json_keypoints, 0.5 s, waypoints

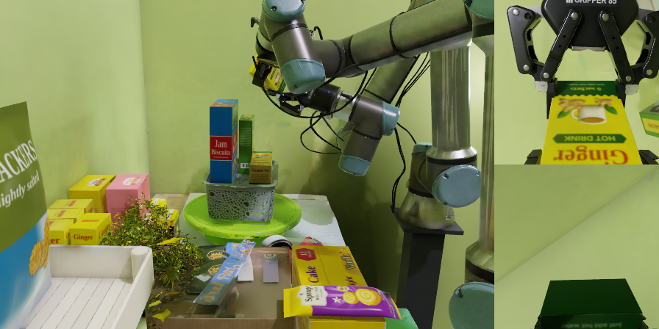R 449 -221 407, 93 -22 28, 36 49 -80, 62. L 473 -177 440, 18 -88 -44, 32 48 -82, 76. Camera 388 923 503, 11 -95 -28, -99 -12 1
{"right": {"points": [337.1, -194.6, 372.7, 434.6, -240.9, 439.1, 463.7, -200.7, 374.0]}, "left": {"points": [451.7, -71.2, 493.2, 488.4, -154.1, 401.1, 457.4, -199.5, 479.4]}}

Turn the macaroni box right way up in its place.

{"right": {"points": [337.1, -194.6, 372.9, 434.5, -241.1, 439.5, 463.8, -200.8, 374.5]}, "left": {"points": [453.4, -73.4, 491.4, 488.1, -159.8, 405.3, 461.9, -198.4, 472.2]}}
